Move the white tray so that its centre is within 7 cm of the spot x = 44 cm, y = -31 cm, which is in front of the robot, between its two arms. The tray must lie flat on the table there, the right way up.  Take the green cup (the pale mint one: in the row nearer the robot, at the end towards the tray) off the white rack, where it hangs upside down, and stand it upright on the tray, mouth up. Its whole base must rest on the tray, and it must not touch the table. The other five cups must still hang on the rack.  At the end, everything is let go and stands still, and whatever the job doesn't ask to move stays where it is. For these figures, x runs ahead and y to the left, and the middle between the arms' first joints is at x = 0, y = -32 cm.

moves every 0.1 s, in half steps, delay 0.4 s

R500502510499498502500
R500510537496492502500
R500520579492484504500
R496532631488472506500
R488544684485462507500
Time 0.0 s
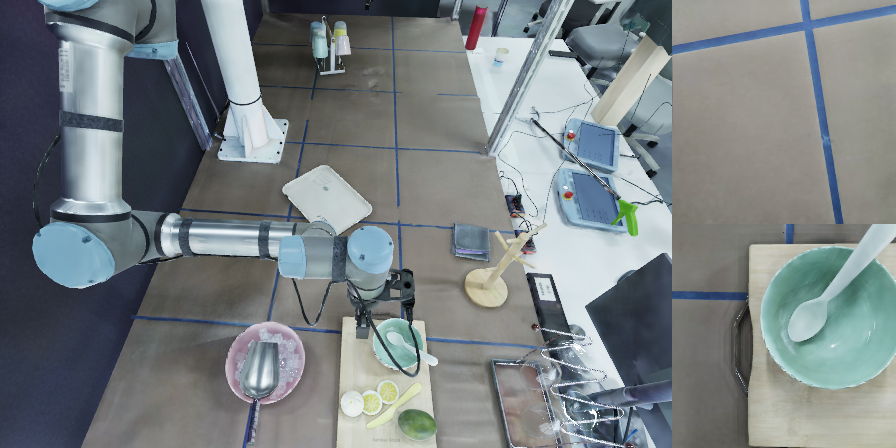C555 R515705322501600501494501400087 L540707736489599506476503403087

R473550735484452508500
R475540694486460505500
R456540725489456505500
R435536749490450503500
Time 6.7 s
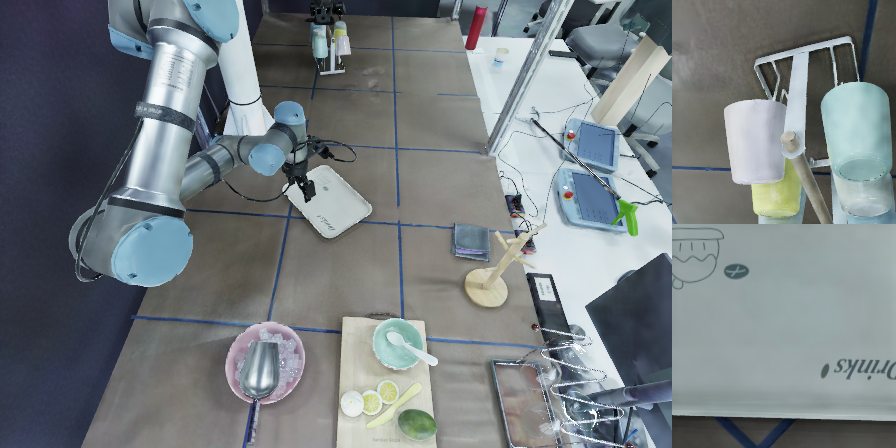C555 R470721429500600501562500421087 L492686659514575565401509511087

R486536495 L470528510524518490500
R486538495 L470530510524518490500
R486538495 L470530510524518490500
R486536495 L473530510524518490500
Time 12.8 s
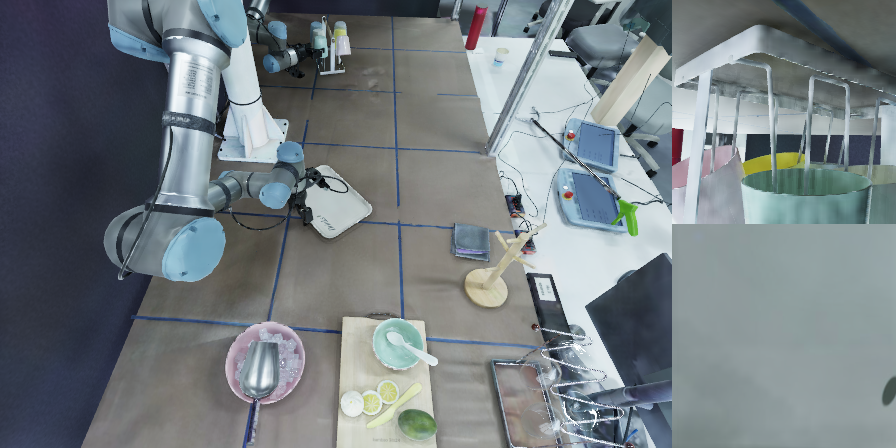C555 R466755431500600500562500421087 L478723670563515576423507563087

R545500516500484500500 L516520522
R545498516500484500500 L514512518
R547498517500482500500 L511508513
R546498518500482500500 L509504511
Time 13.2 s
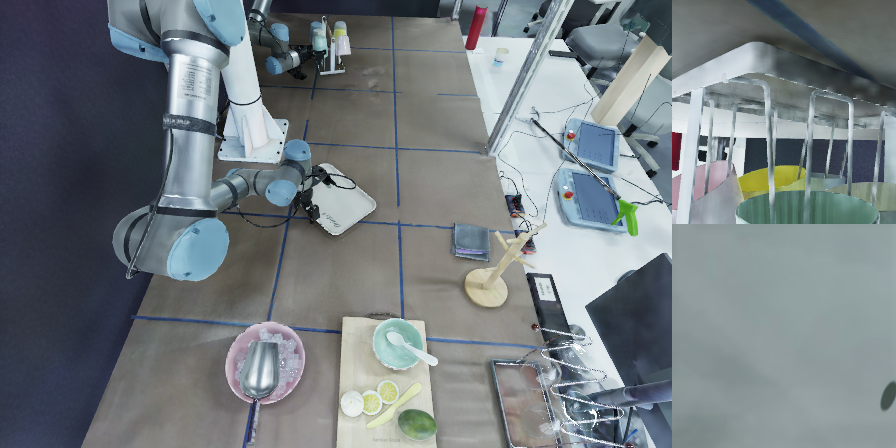C555 R472755433500600500566500425087 L480727672563515576423507563087

R544498517500484500500 L507502510
R543500519500484500500 L504500508500498500460
R543500519500484500500 L504500505500498500460
R545500520500482500500 L502500504500498500460
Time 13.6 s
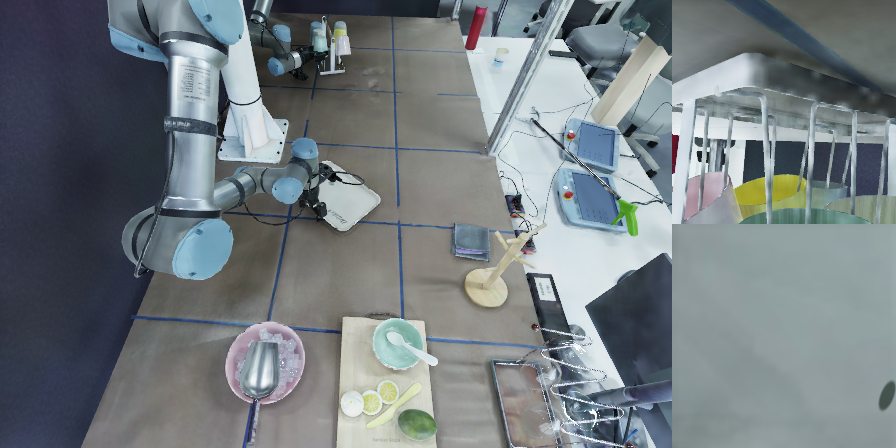C555 R477755435500600500571500430087 L482729674563515576423507563087

R544500522500482500500 L502500504
R542498521500484500500 L502500504500500500460
R541498522500484500500 L500488503500500500460
R541498522500484500500 L500478503500500500460
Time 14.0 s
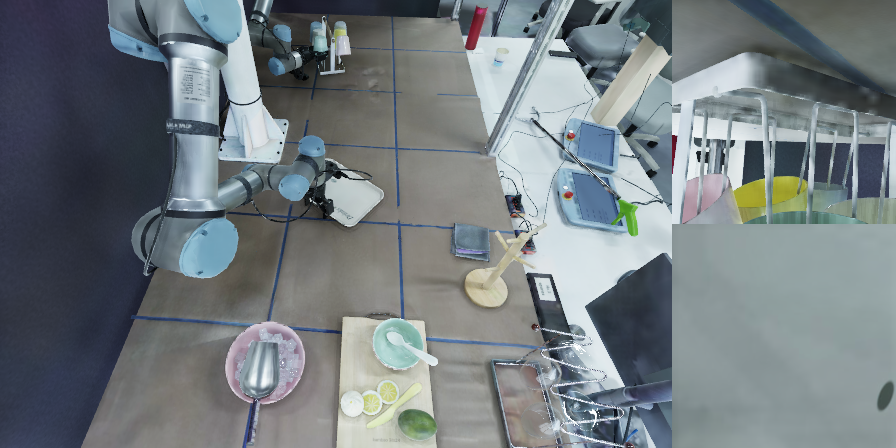C555 R482755438500600500576500435087 L482729675563515576423507563082

R542500523500482500500 L502468501500500500460
R541500525498482499500 L500460500
R540500524498484499500 L500460500
R538500525498484499500 L498458499
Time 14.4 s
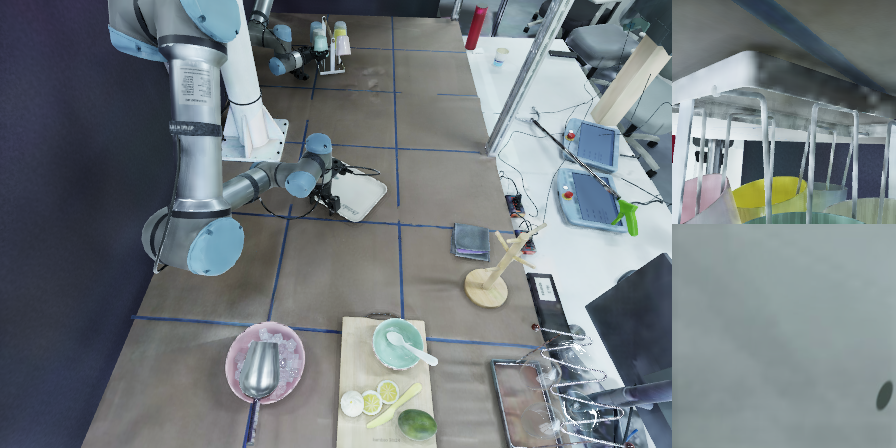C555 R487755441500600500580500441087 L482729675563515576422507563070

R538498525500484500500 L498458499
R539498528500482500500 L498456499
R539498528500482500500 L498456499
R537498527500484500500 L498458499
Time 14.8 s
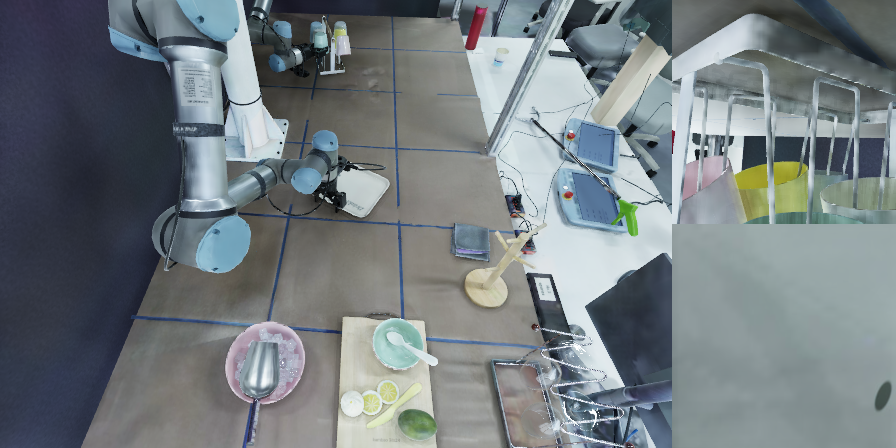C555 R492755444500600500584500446087 L483725675563515576422507563070

R537500527500484500500 L498458499
R536500529500484500500 L498458499
R538500530500482500500 L498456499
R536498531500482500500 L498456499
